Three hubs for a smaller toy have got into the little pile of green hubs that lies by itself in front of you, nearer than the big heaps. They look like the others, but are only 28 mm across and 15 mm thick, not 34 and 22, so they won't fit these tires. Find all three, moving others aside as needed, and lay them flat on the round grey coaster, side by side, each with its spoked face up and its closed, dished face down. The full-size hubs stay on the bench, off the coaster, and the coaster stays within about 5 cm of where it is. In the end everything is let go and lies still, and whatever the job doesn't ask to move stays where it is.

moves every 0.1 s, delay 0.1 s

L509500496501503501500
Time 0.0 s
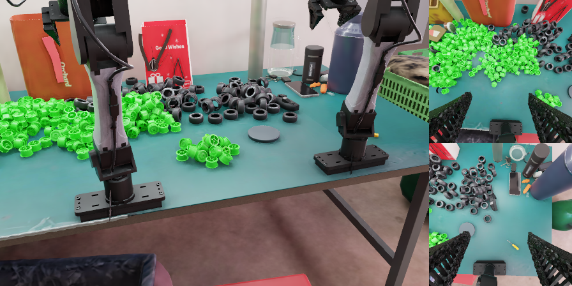C529 R581560538487587547595498530094 L412559485485587547596500529094

L517500492503505501500
L534512488501511500500
L547519486501516500500
L557529487499520499500
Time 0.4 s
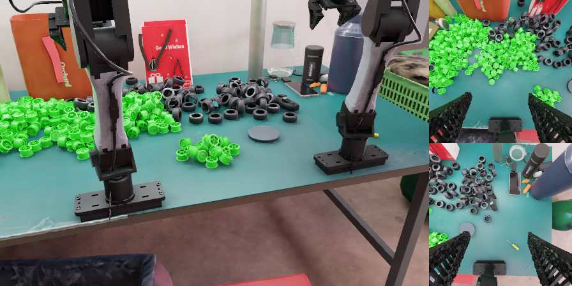C529 R581560538487587547595498530094 L418564482489589545597500523094

L558534488498520499500
L558536491497520499488
L557536492497519500488
L558535494498518500483
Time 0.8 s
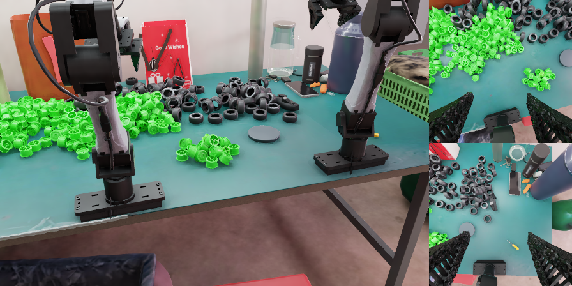C529 R581560538487587547595498530094 L440577477504592539600498495086

L559535494499517500489
L560534495499517500485
L562534495500516500490
L564534496500516500485
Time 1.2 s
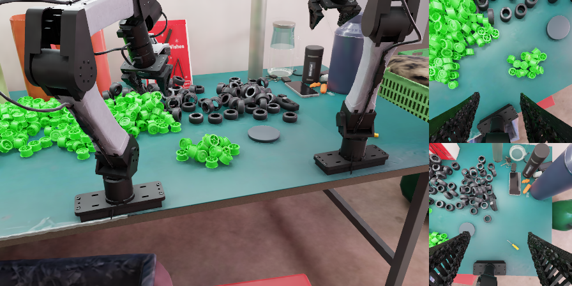C529 R581560538487587547595498530094 L461591472513595530595497468066

L565538496498517501490
L554541496497514502493
L544542496497511503500
L523535496497505504500
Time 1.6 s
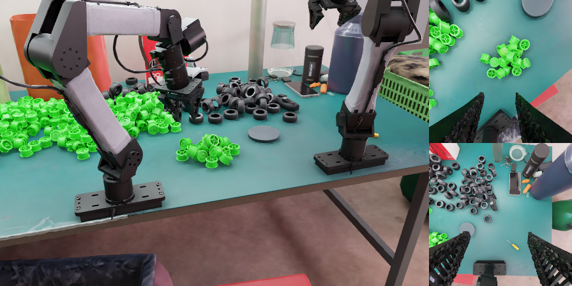C529 R581560538487587547595498530094 L480605467515597520585497447053

L509528496497502505500
L500515499499499503500
L499506500
L499502501
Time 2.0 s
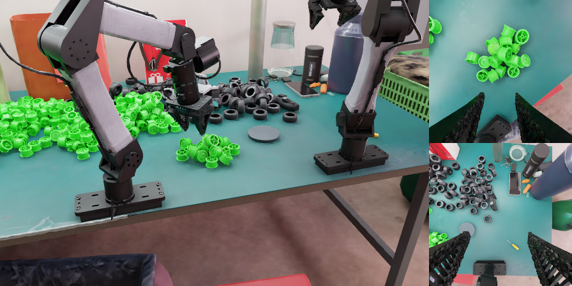C529 R581560538487587547595498530094 L484613466512598515583498444053

hold
L498501499
L498501499
L498502499
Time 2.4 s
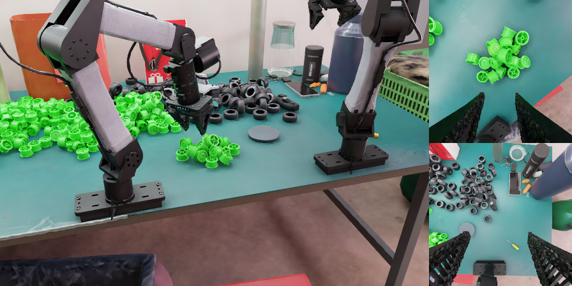C529 R581560538487587547595498530094 L484613466512598516583499445053

L499502499
L499501499
L499501499
hold
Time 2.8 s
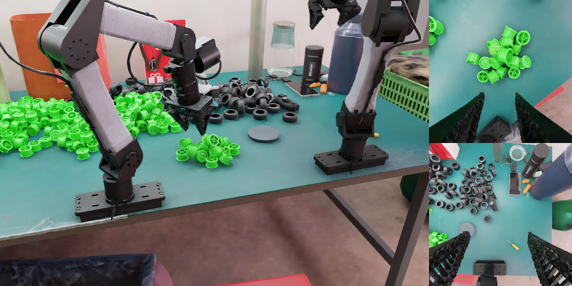C529 R581560538487587547595498530094 L484614466512598517583499445053

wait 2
L502496502504512501500
L506491506508524501500
L510491511513544505500
L515491516517561508500
L518491519520572511500
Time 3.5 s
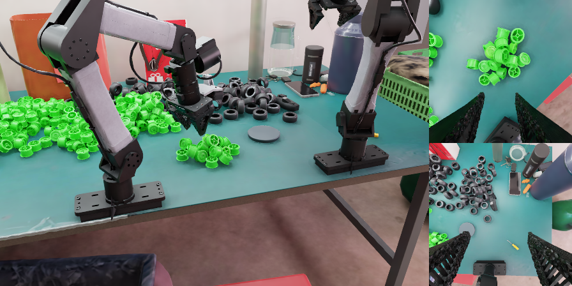C529 R581560538487587547595498530094 L485613467512598518568505427053

L520492521522578514500
L522494522522579516500
L523494523523579516500
L522499522519567514500
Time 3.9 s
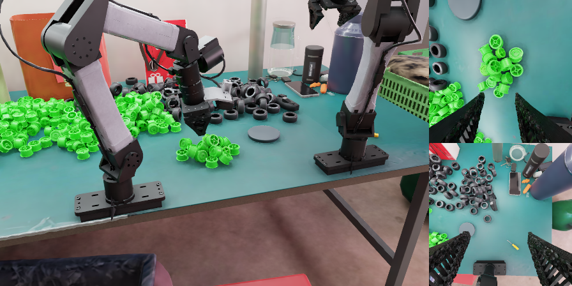C529 R581560538487587547595498530094 L488614471514596523503523403053

L521504521516555511500
L515508515509536507500
L510510510504521504500
L506505506502511502500
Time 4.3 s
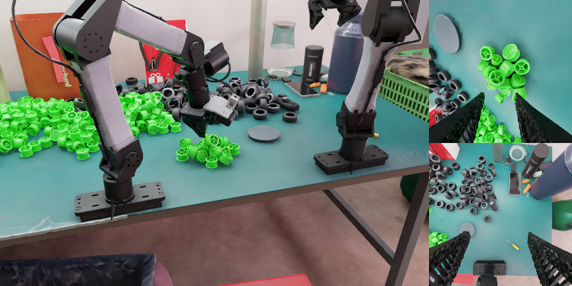C529 R581560538487587547595498530094 L492618475515595526454530416053

L504502504502506500500
L503499503502504499500
L503498503502503499500
L503498503501503499500
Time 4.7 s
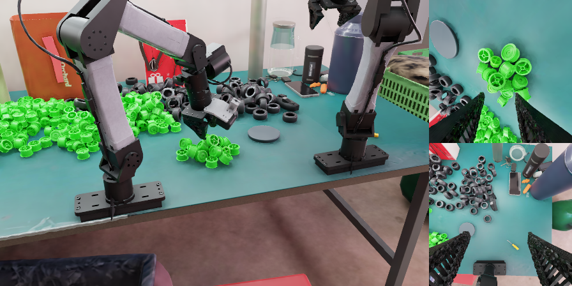C529 R581560538487587547595498530094 L493619476515596525449529419053

L503498503
L503498502
L502498502
L502498501
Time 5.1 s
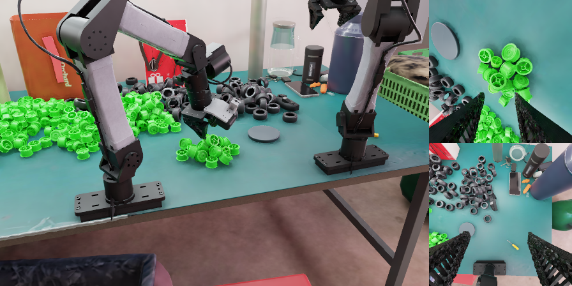C529 R581560538487587547595498530094 L493619476515595526447530421053

L501498501
L501498501
L501498501
L502498500
L502498500
L502499501
L501498501
L501498501
L502499500
L503501502501500499500
L505503504501501498500
L505507506
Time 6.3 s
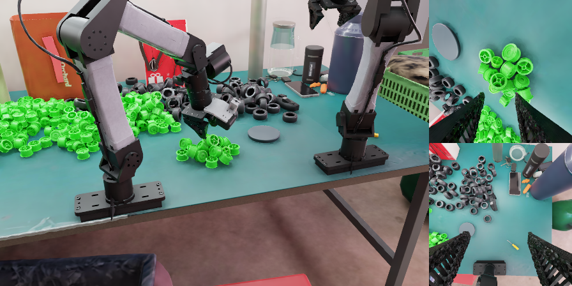C529 R581560538487587547595498530094 L493619477516595527447531421053

L505512506501502499500
L503514503
L501514501499502500500
L498512498
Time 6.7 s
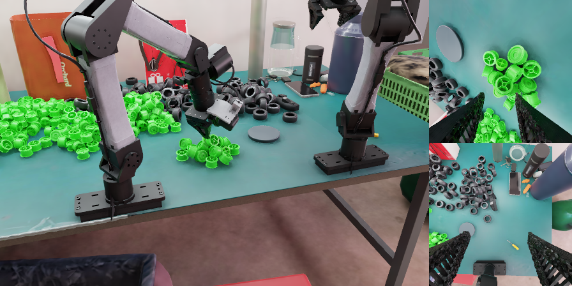C529 R581560538487587547595498530094 L496620479518594528446533422053

L496511496
L495510495
L495510495
L495510495
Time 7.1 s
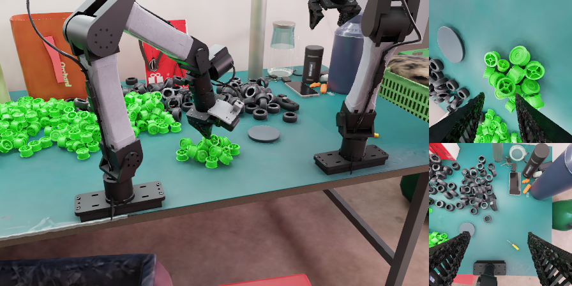C529 R581560538487587547595498530094 L496621479518594528446534423053

L495508495
L497505497
L498502499
hold
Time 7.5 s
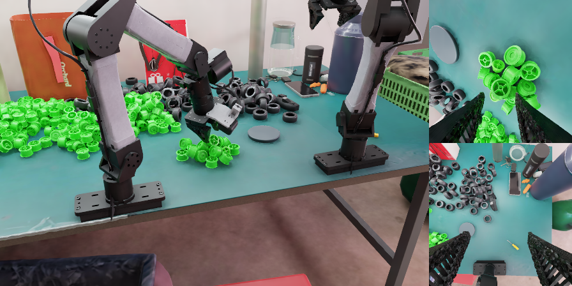C529 R581560538487587547595498530094 L495623478517595526445532423053

hold
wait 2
L501502501
L502504502
L503509504
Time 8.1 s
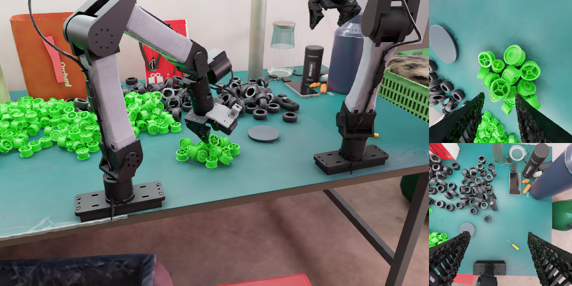C529 R581560538487587547595498530094 L495623478517595526445531422053

L503513504
L502512504
L502509503
L502504503
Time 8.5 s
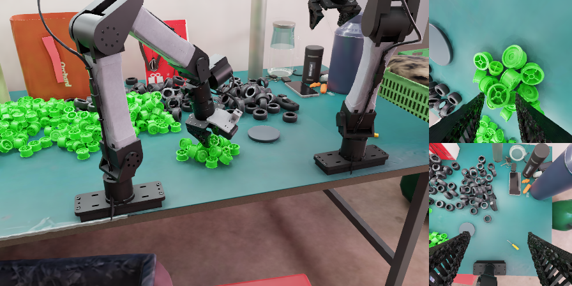C529 R581560538487587547595498530094 L495628479517595525445530422053

L502501502
hold
hold
hold
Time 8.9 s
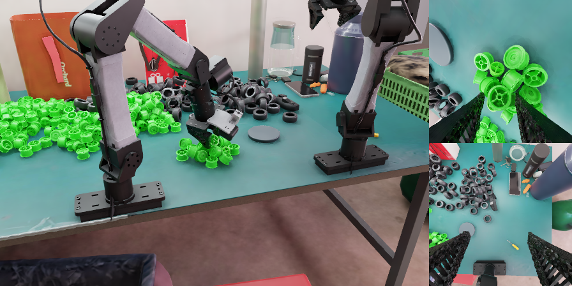C529 R581560538487587547595498530094 L496628479517595526445531422053

hold
L500501500500500500473
L500501501500500500473
L497492497499500501486
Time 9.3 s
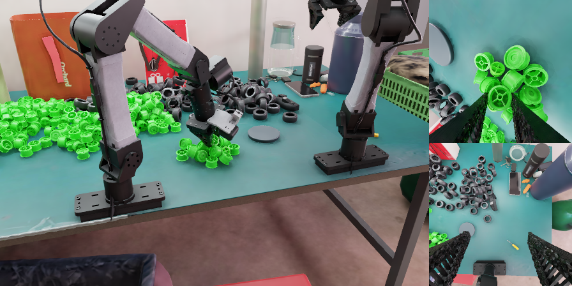C529 R581560538487587547595498530094 L496628479518595527445532423036

L492484491498500502493
L492474487495502501493
L495463485493504499493
L503460493487508495490
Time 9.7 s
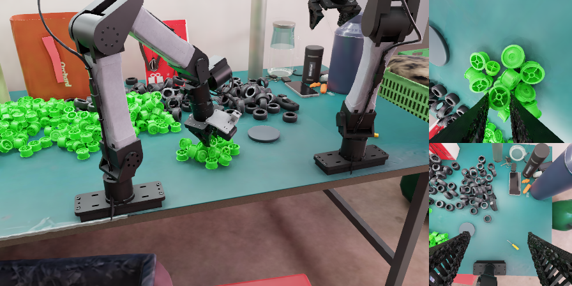C529 R581560538487587547595498530094 L494626477516596523444528422033

L508465498479511492490
L510480508470512488490
L512497512462513486490
L512506517461512480490
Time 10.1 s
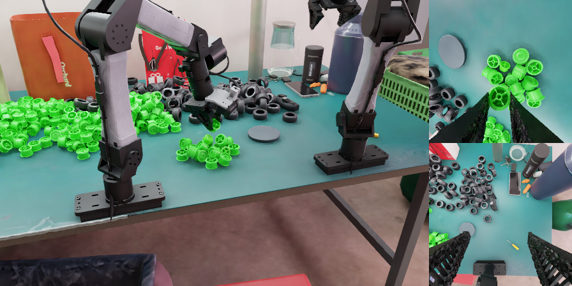C529 R581560538487587547595498530094 L497618483526597505442519421033

L514503520463510474490
L514504523470506471490
L513506525475502470490
L509517514480500477490
